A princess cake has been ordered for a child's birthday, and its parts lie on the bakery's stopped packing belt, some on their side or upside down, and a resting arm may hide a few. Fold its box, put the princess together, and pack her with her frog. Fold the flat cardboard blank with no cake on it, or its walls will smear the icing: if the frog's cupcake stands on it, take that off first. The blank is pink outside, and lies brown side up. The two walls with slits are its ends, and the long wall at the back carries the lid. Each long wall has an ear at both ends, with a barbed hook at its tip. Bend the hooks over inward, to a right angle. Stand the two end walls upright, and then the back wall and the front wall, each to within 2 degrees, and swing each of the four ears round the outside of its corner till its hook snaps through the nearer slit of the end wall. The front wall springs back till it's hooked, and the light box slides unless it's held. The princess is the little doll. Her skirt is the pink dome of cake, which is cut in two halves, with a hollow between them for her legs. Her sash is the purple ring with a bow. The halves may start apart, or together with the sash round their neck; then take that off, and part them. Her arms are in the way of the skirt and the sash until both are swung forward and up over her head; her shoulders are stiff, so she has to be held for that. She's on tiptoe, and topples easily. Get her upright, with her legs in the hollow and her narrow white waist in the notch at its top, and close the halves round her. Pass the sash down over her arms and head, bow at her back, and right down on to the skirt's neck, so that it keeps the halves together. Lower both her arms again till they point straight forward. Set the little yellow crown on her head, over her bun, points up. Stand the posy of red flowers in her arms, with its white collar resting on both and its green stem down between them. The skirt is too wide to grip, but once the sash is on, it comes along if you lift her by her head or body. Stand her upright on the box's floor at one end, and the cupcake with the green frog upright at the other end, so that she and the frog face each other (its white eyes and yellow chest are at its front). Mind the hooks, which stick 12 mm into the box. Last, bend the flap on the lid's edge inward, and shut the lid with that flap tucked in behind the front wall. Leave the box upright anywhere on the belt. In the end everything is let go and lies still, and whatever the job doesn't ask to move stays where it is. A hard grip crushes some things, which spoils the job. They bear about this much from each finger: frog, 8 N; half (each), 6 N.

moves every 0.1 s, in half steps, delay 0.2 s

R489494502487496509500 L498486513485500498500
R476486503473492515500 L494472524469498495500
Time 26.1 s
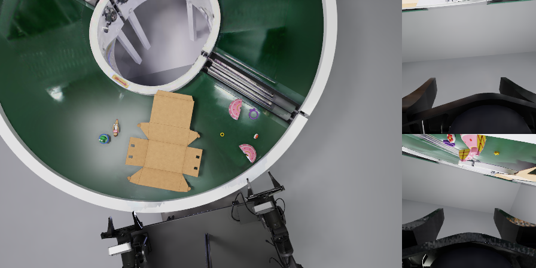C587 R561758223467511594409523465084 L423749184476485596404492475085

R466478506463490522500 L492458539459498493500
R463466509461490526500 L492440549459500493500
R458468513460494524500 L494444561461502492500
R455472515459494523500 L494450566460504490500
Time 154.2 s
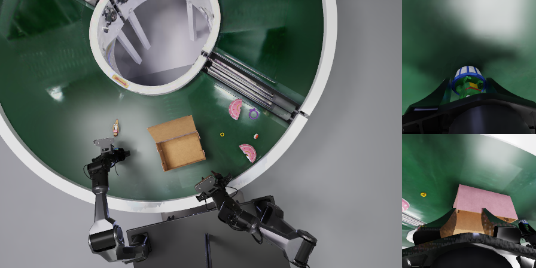C587 R509763221472587540418501442041 L406789243490596528402495480046

L561494439
L552496450
L550498448501498502500
L552500444
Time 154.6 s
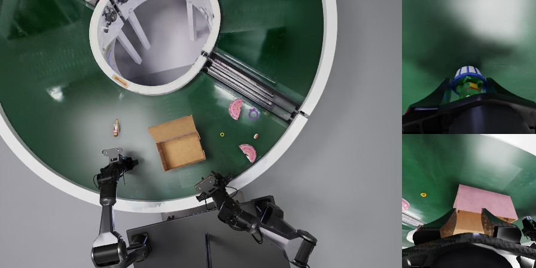C587 R509763221472587540418501442041 L416788233490596527403496478046

L548502448501496502500
L550502448
L553504446498496501500
L549504449
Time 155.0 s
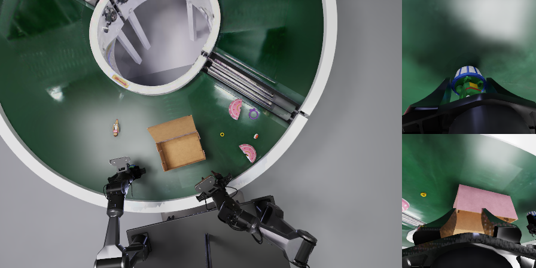C587 R509763221472587540418501442041 L424787224489595528403496476046

L554506450
L561508452498498501500
L549510462
L549512471
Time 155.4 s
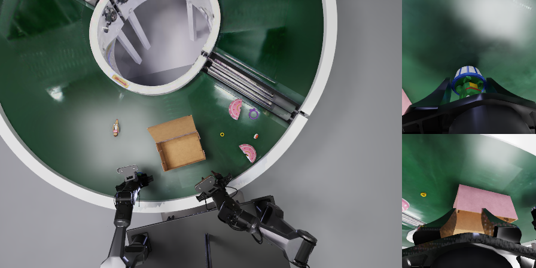C587 R509763221472587540418501442041 L433786215489595528403496475046

L548512476497498503500
L537512481
L532514485
L528516486
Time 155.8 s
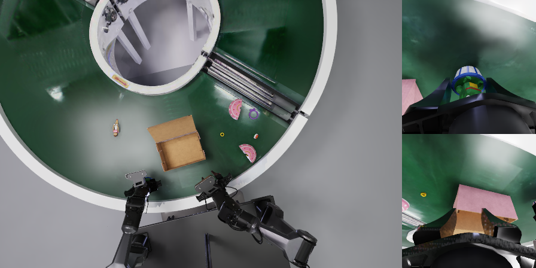C587 R509763221472587540418501442041 L442786211489595528404497473046

L526516488
L521520490
L516522491497500505500
L512524492497500505500
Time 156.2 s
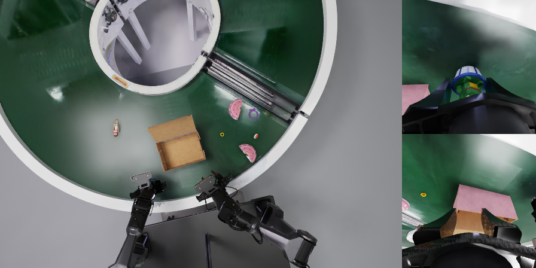C587 R509763221472587540418501442041 L447787209489595528404497472046

L509524492495500504500
L503530495494502505500
L499534496494502505500
L498536494494502505500
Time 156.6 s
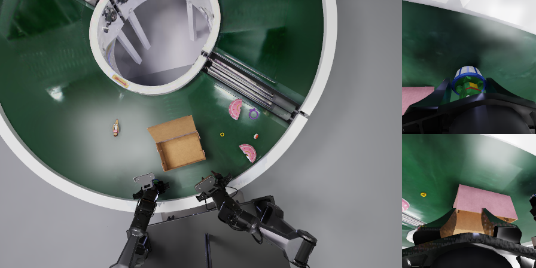C587 R509763221472587540418501442041 L450788208489595529404498471046

L498532494494502505500
L496526495494504505500
L495522494492504507500
L495520494492504507500
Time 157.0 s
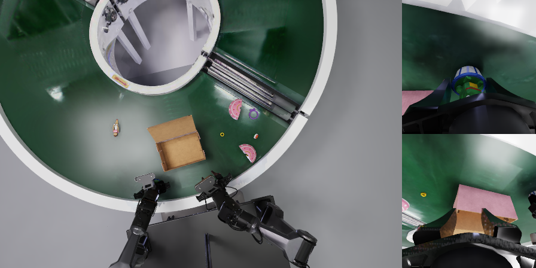C587 R509763221472587540418501442041 L450790208489595529405498470046

L495520494492504507500
L495520494494504505500
L496514495497504505500
L497508497
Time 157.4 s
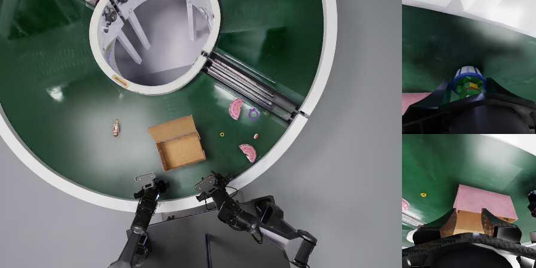C587 R509763221472587540418501442041 L450791208488595528404497471046

L499504498
hold
hold
hold
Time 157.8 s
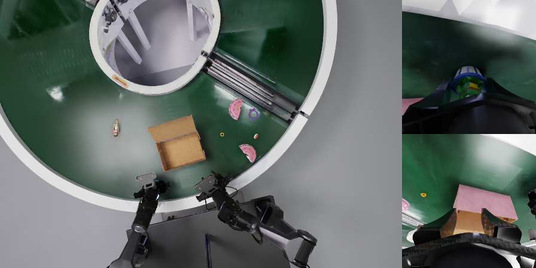C587 R509763221472587540418501442041 L450792208487595528404495473046

L500502500500498500514
L500502500500498500514
L500500500500500500509
L502500499
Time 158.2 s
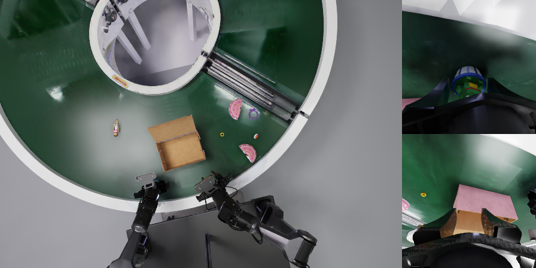C587 R509763221472587540418501442041 L450792208487595528404495472054

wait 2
L500482500
L500466500
R472482492 L500448500
R444464485 L501434502
R426476479 L492428509
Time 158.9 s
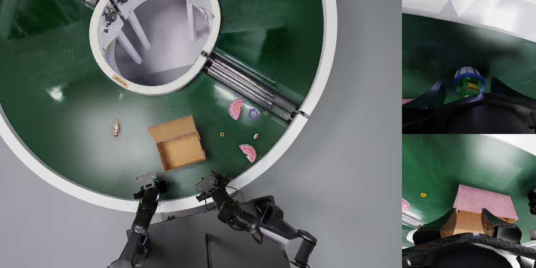C587 R509763221472587540418501442041 L450791207486595527404494472059

R423496479 L486428517502504499500
R426518482502500499500 L479428524
R448514489 L482446519
R447510491 L469460532502506499500
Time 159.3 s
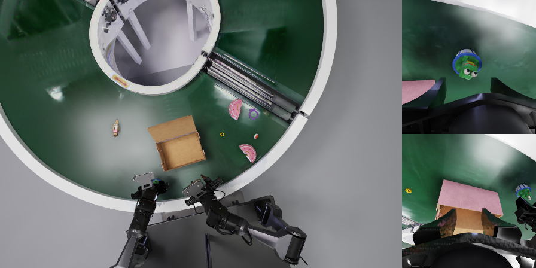C587 R497762217472588539419500441041 L449781209487595528404494474059

R435508490 L459470547503508500500
R423512485504500505500 L449472563504512499500
R444504490504500505500 L463480548503508500500
R444502490505500506500 L461486550503508500500
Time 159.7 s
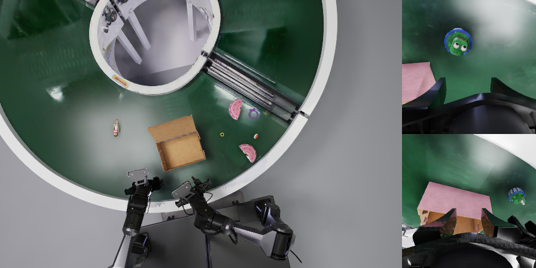C587 R487767214474589538419502441041 L444775216487595529403494478059

R441500490505498506500 L456488557503508497500
R429502488505498506500 L447488567504510499500
R445496492504498505500 L460486551504508499500
R448492492504500507500 L461486553506508498495
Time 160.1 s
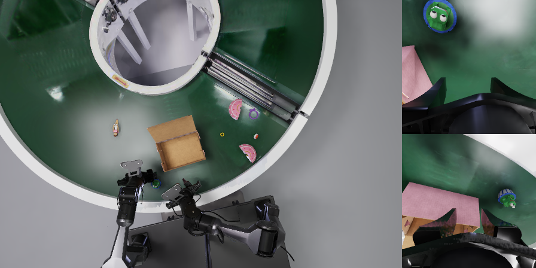C587 R477772211474589538419502441041 L437774224489595530402494483059

R447492491505500506500 L456484559506508498495
R437492489505500506500 L447482570507510499500
R454486493504500505500 L459482554507508499500
R465482496 L459480554509508498500
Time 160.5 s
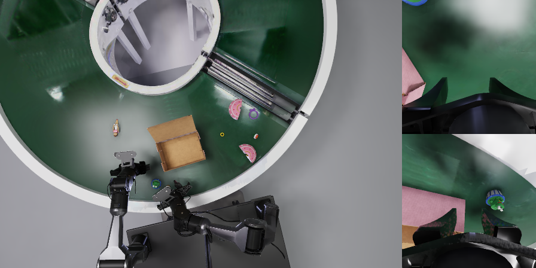C587 R467777208473589537420501440041 L429775233490594532401494488055

R469480498504502505500 L456476559507508496500
R466480495504502505500 L449474569509510498500
R476476497504500505500 L461472553509508498500
R483470499504500505500 L461472553509508498494
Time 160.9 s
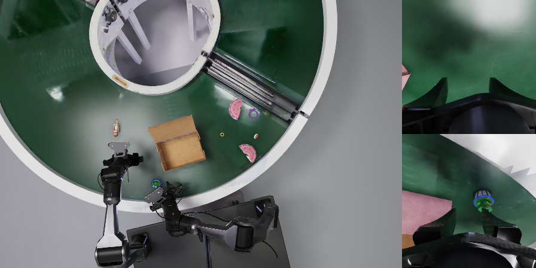C587 R460781206473589537420501439041 L422776243492594533400493493055

R484466500504502505500 L459470560510508496494
R482466500504502505500 L450470570511510498500
R489464499504502505500 L461468553511508498500
R497462503504502505500 L462474551511508498500
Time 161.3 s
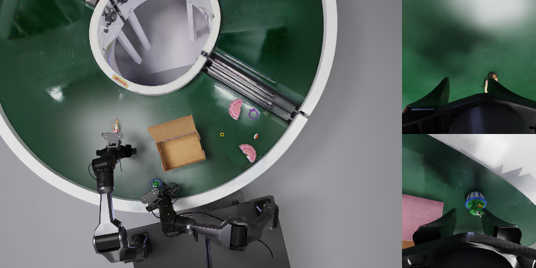C587 R455783205473589537421501439041 L415777252493594533400494499050

R504458505504502505500 L464476553511508498500
R504456505505502506500 L462476554513508497500
R504454505505502506500 L473470539513506497500
R504454505505502506500 L481470530513504497495
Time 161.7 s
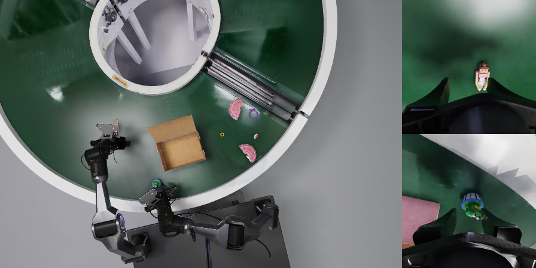C587 R454784205473589537421501439041 L408780260495594534400493504050

R504458507504502505500 L487470527513504497495
R502464506502500506500 L487470527514504498500
R501478504 L487468525514504498500
R500492503 L490462522514502498500
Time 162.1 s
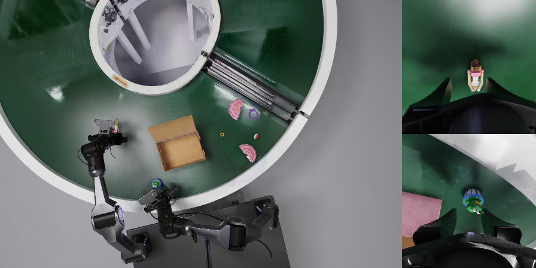C587 R454781205472588538420501440041 L404784265497594535400494507045

R501502504 L491456521514500498500
R501506504 L493456522514500498500
R500506503 L493456522514502498500
R501506502 L491456521514502498500
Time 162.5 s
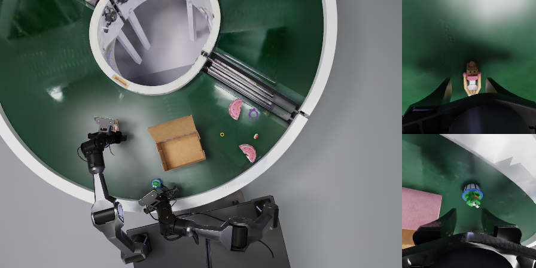C587 R454778205471587539420500440041 L402787267497594534401494509045

R501504502 L493454517514502498500
R501504502 L496448514513500497500
L499444511513498497500
L499442511516498497500
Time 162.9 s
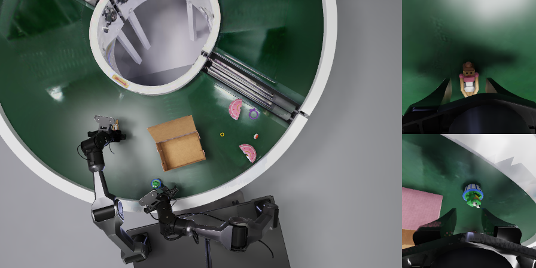C587 R454778205471587539420500440041 L401790268498594535401493511045

L501442510516498497500
L501442510514498498500
L499446508513498499500
L499460508510500499500
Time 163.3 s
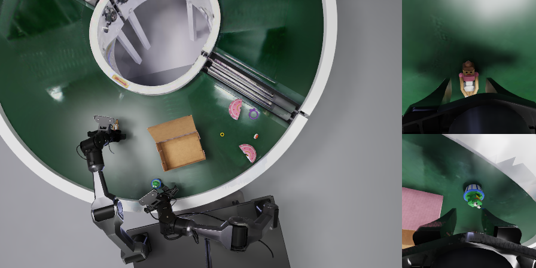C587 R455778205471588539420500440041 L401788268498593535401494510045

L500476506507500499500
L500490503
hold
hold
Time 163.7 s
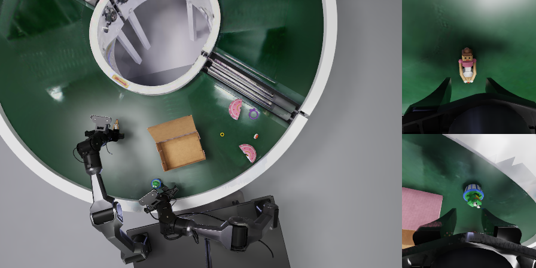C587 R454778205471587539420500440041 L401783269499592540401495509045

L500504500
L500504500
L500504500
L500504500
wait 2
R487502506500498500500 L500522500
R476504513500494500500 L501542502
R466504519500492500500 L501556502500498500500
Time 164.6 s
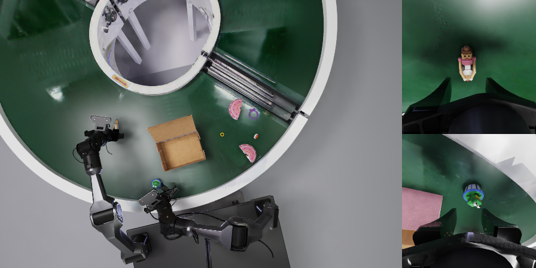C587 R454779205471587539420500439041 L401783270499591541401494509045

R465502520500492500500 L501558504
R475500511 L501542504
R487512503 L503532503
R495522497 L504526502
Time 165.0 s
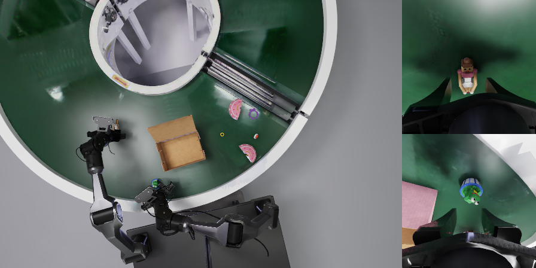C587 R450780209470587539423502436041 L401790269498591541401494508045

R495526497 L504524502
R497528497 L504522502
R497524497 L504518502
R497518497 L504514502
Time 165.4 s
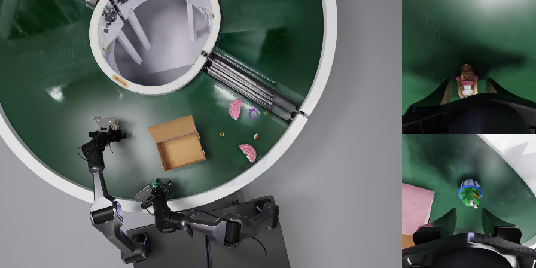C587 R449783209470587538424502435041 L401793270498591541401494508045

R496514498 L504510499
R496514498 L504510499
R496516498 L504510499
R499512498 L504508502
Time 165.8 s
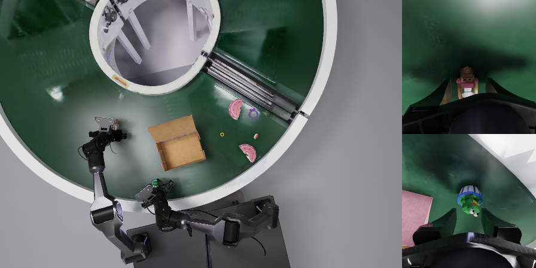C587 R449786209470588538424502435041 L401794270498591541401494508045

R497506497 L504506502
L503504500
hold
hold
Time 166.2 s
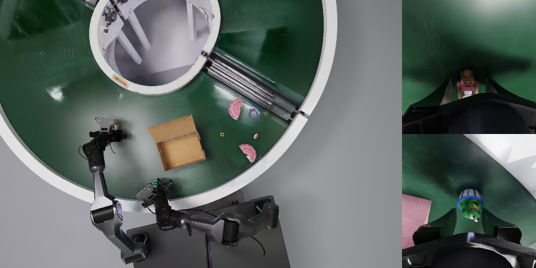C587 R449788209470588538424502435041 L401795269498591541401494508045

hold
hold
hold
hold
hold
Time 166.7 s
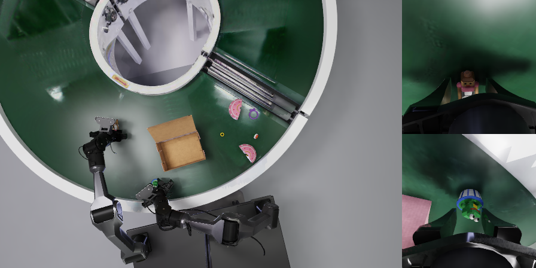C587 R449788209470588538423501436041 L401795269498591541401494508045

R499496498
R499496498
R500496500
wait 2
R500496500500500500484 L500498500500500500478
R500496500500500500484 L500498500500500500478
R500496500500500500492 L500500500499500498489
hold
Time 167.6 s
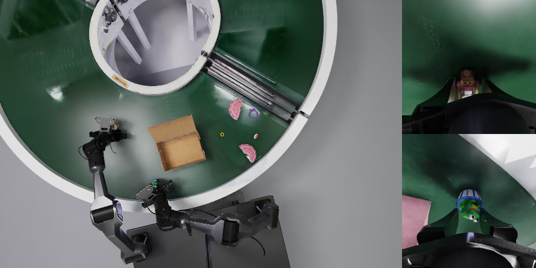C587 R449788209470587538423501436031 L401795270498591541401494508032

hold
hold
L502500499498500501506
hold
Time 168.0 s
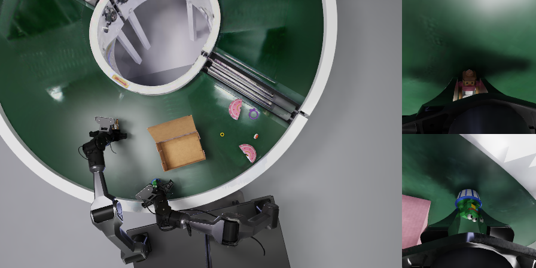C587 R449788209469587538423501436028 L401794270498591541401495508028

hold
hold
R500492500
R500482500
R504454502500504500500
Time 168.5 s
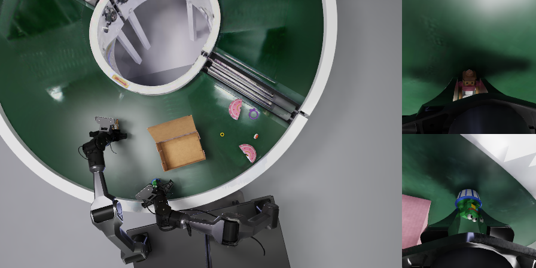C587 R449788209470587538423501436028 L401794270498591540400495508028

R507430505498510501500
R508436503498510501500
R514422509498516501500 L502476499500498500500
R519410515498520501500 L503452497
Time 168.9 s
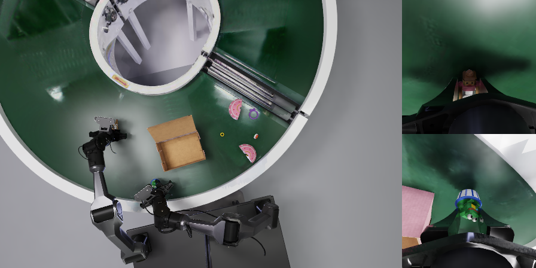C587 R449781209471587539422501438028 L401794269498592540400494508028

R524396521498520507500 L511416482502482499500
R528388526501516513500 L521386469502468499500
R541398544502516514500 L536374447503456497500
R550410560502516514500 L546382431500454497500
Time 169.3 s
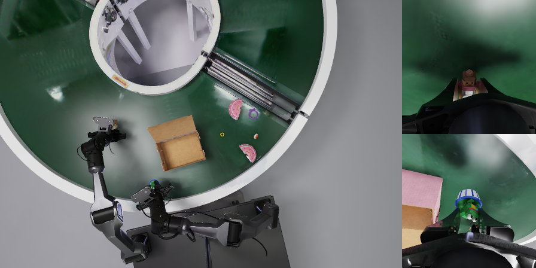C587 R450767211472587541417500445028 L401788268496592539400495503028

R555444569501520510500 L551426421499458498500
R556474570501522504500 L548460421499462498500
R555496566500522500500 L546486422499466498500
R538506547499516498500 L528496449500476500500
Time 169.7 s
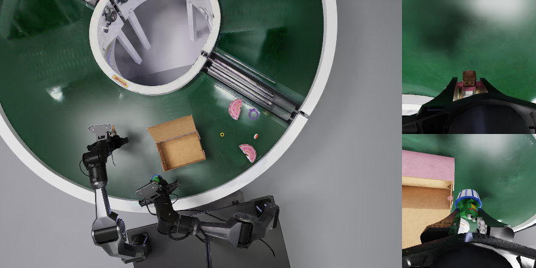C587 R457752219469584545412493453028 L409769258487592538402495479028

R538506549499516498500 L526502454501478502500
R542506554500518497500 L531506447500476503500
R550508563500520497500 L538512435500472503500
R539508551502516499500 L529512451500478503500
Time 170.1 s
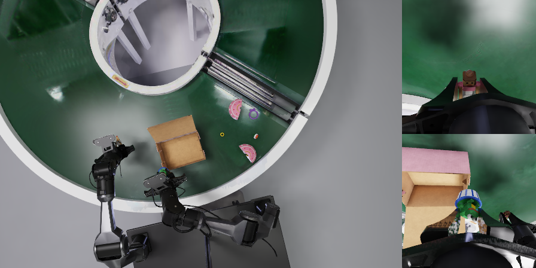C587 R464751227474584547408493461028 L416766248483592535407496464028

R540508552502516499500 L527512452500478503500
R543510555502518499500 L531514444497476503500
R548510564502520499500 L537518433497472503500
R536510553502516499500 L526518451497480503500
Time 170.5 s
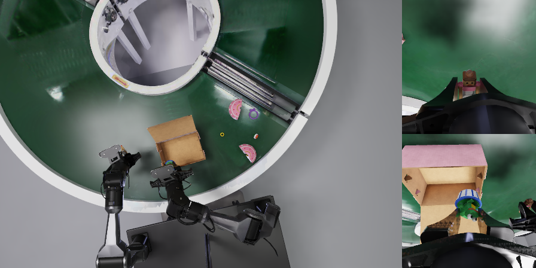C587 R471751234479585548405493470028 L423766238479592533412497452028

R533518550500518497500 L526520448495480504500
R535530549499520496500 L529520442495478504500
R540540555498522494500 L536522429494472505500
R534540545499518493500 L524522445494478505500
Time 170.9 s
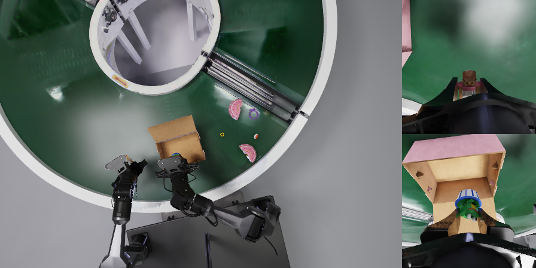C587 R477751241483585549402493479028 L431765229475592531419498441028

R529552539498518491500 L519530443491476505500
R522566534498520489500 L523538438490476506500
R522578534495524488500 L531544426488470508500
R519566528496518490500 L517540443489478509500
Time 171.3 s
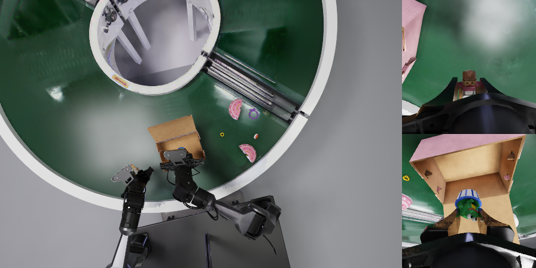C587 R482755247489586549401494489028 L438765220473592529428501431028

R520566525498518491500 L512554450489478509500
R520568525499518490500 L510570451489476509500
R515564524501516492500 L507572457489478509500
R514566522499514493500 L505578464489476509500
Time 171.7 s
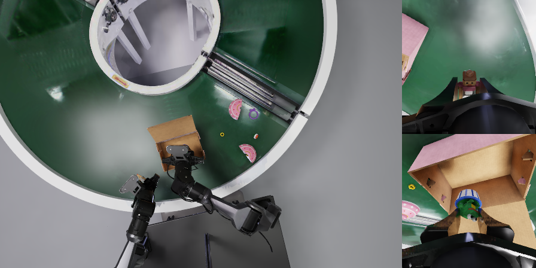C587 R484763250497588548400497500028 L444769211471593524438501421028

R514564519500512494500 L501584467491476511500
R512550516500508494500 L495572476489484512500
R512546514500504494500 L490574477488486513500
R511540512500502494500 L489572478488488513500
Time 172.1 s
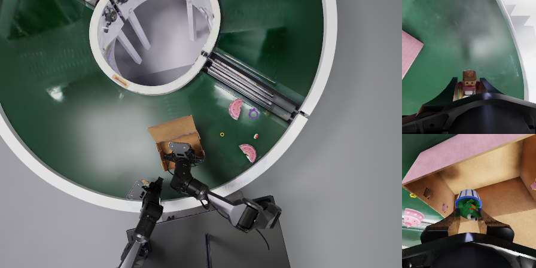C587 R485771251502588548400498507028 L448777206469593520450502413028

R509540511500502494500 L487574476486486515500
R511534509502502493500 L485568476486488515500
R511528509502502493500 L482562479486492515500
R511522509502502493500 L480556480486496515500
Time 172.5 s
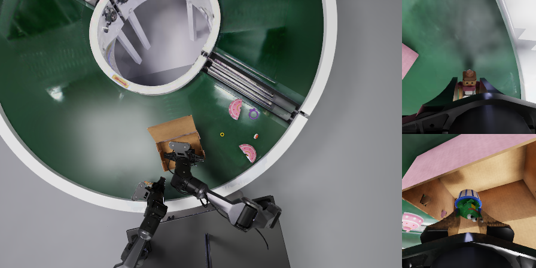C587 R485774252502588547400498508028 L450784205469593518458503409028

R509520508500502494500 L477550480486498515500
R511520506500500494500 L477548480486500515500
R511520506500500494500 L476548481486502515500
R508518506 L476548481485502516500
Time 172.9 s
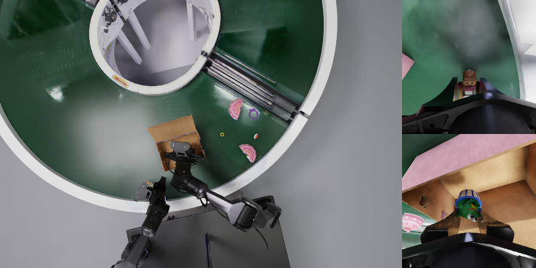C587 R485775252502588548400498508028 L451788204468593517462503408028

R507510505 L476546481485504516500
R504504505 L474540480485504516500
L474536480486504515500
L474532480486502515500
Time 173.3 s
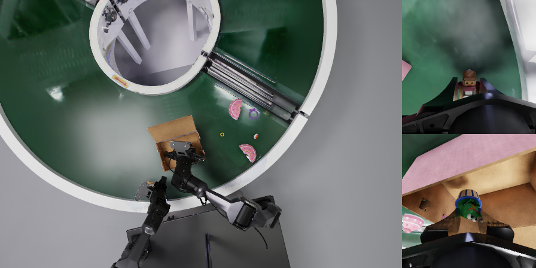C587 R486777253504588548400500508028 L451791204468593516462503408028

L473530481485502516500
L473530481485502516500
L473530481485502516500
L476522481488502513500
